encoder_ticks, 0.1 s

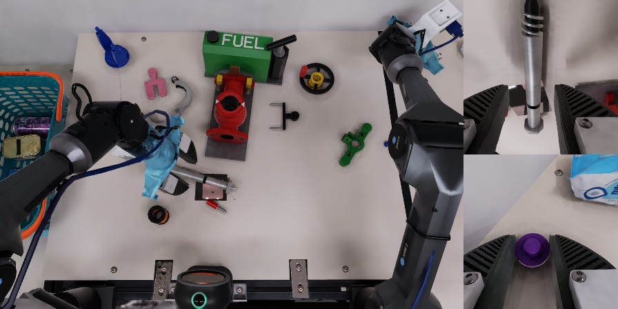R joints -5 146 -115 -62 47 92, 588 -488 20, 42 -68 -60, -85 -53 1, 31. L joints -24 102 -62 -23 54 -83, 265 85 40, -8 -30 -95, 96 -28 0, 45. Camera 106 -15 709, 28 1 -96, 0 -100 -1
1986,3704,739,1339,2581,3098,31,1773,3210,1340,1792,2668,1100,45

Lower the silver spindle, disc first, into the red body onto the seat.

1986,3704,738,1339,2581,3098,0,1760,3223,1348,1787,2643,1109,45
